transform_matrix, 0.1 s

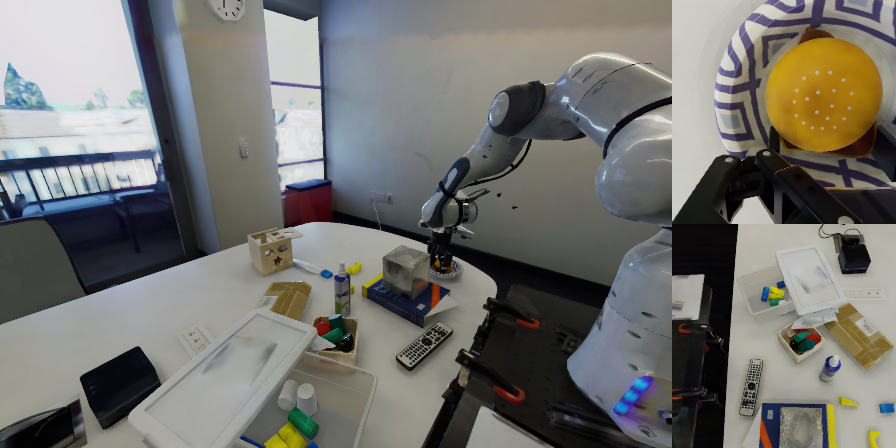R 457 -467 26, 1 0 -100, -77 64 0, 68. Camera 148 523 591, 60 -71 -36, -77 -64 -2
matrix: -0.642 -0.767 0.006 0.457 -0.767 0.642 0.002 -0.467 -0.006 -0.003 -1.000 0.026; gripper: 0.068

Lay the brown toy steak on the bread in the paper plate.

matrix: -0.642 -0.767 0.005 0.456 -0.767 0.642 0.001 -0.466 -0.004 -0.003 -1.000 0.028; gripper: 0.028
